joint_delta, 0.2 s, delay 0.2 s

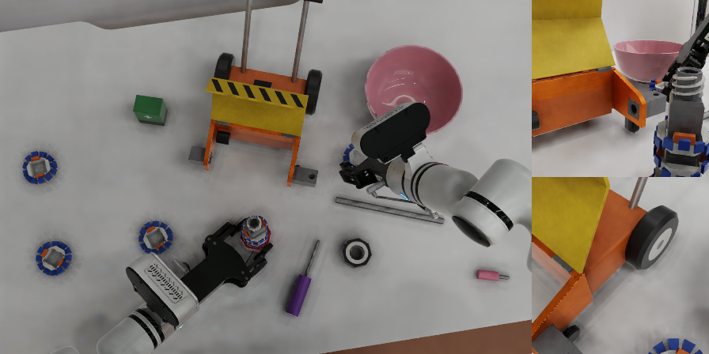R joints 21 98 -124 -83 32 49 18, 400 -181 36, 45 21 -87, 42 -91 0, 51. L joints -9 -119 136 36 12 41 -24, 307 8 15, 53 -75 -39, -81 -58 1, 47. Camera 152 9 975, 25 -4 -97, -15 -99 0

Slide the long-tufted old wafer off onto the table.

R490514494527492471495459 L500500500500500500500455
